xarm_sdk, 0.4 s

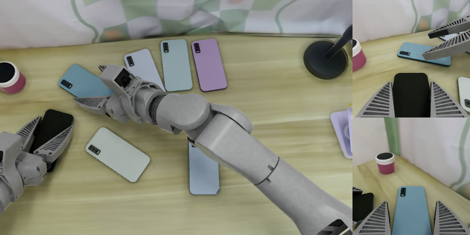R 583 194 39, 45 70 -55, 84 -55 -1, 90. L 484 280 21, 76 -23 -60, -29 -96 0, 71. Camera 255 13 773, 31 -3 -95, -2 -100 3
right.set_servo_cartesian([582.7, 194.2, 39.4, -179.2, -56.4, 56.2])
right.set_gripper_position(641)
left.set_servo_cartesian([483.6, 280.4, 20.8, -180.0, -53.0, -16.9])
left.set_gripper_position(500)

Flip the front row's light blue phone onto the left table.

right.set_servo_cartesian([580.2, 193.6, 30.8, -178.8, -56.5, 55.9])
right.set_gripper_position(649)
left.set_servo_cartesian([483.6, 280.4, 20.8, -179.9, -53.0, -17.0])
left.set_gripper_position(370)
